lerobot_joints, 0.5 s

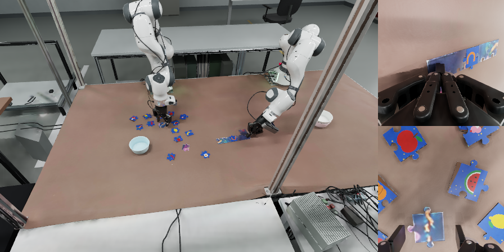R joints -36 16 31 -151 -28 162 -118, 411 -528 20, -2 -1 -100, 66 75 -2, 70. L joints -20 56 -22 -87 -29 157 -6, 588 8 16, 1 -57 -82, 1 -82 57, 0. Camera 1492 -486 987, -73 9 -68, 12 99 0
{"right_j1.pos": -36.4, "right_j2.pos": 16.3, "right_j3.pos": 30.6, "right_j4.pos": -150.9, "right_j5.pos": -27.9, "right_j6.pos": 161.7, "right_j7.pos": -117.9, "right_grip.pos": 80, "left_j1.pos": -20.3, "left_j2.pos": 55.8, "left_j3.pos": -21.8, "left_j4.pos": -87.0, "left_j5.pos": -28.7, "left_j6.pos": 156.8, "left_j7.pos": -6.0, "left_grip.pos": 0}

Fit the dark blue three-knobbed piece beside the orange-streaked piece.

{"right_j1.pos": -38.3, "right_j2.pos": 14.6, "right_j3.pos": 31.2, "right_j4.pos": -153.4, "right_j5.pos": -28.0, "right_j6.pos": 164.4, "right_j7.pos": -120.7, "right_grip.pos": 80, "left_j1.pos": -20.4, "left_j2.pos": 56.6, "left_j3.pos": -21.8, "left_j4.pos": -86.3, "left_j5.pos": -28.7, "left_j6.pos": 156.8, "left_j7.pos": -6.0, "left_grip.pos": 0}
